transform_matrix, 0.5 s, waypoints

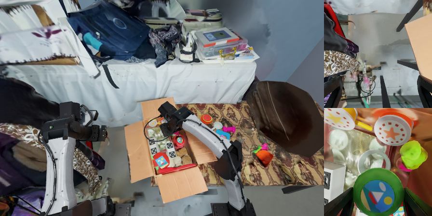R 373 5 168, 31 14 -94, 43 -90 1, 64. L 276 356 294, 45 0 -89, 0 -100 0, 98. Camera -67 44 882, 65 0 -76, -1 -100 0
right matrix: 0.846 0.431 0.313 0.373 0.406 -0.902 0.145 0.005 0.345 0.005 -0.939 0.168; gripper: 0.064
left matrix: 0.895 -0.001 0.447 0.276 0.002 -1.000 -0.004 0.356 0.447 0.005 -0.894 0.294; gripper: 0.098

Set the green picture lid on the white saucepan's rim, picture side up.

right matrix: 0.841 0.438 0.319 0.387 0.410 -0.899 0.153 0.017 0.354 0.002 -0.935 0.144; gripper: 0.053
left matrix: 0.894 0.000 0.447 0.275 0.002 -1.000 -0.004 0.356 0.447 0.005 -0.894 0.294
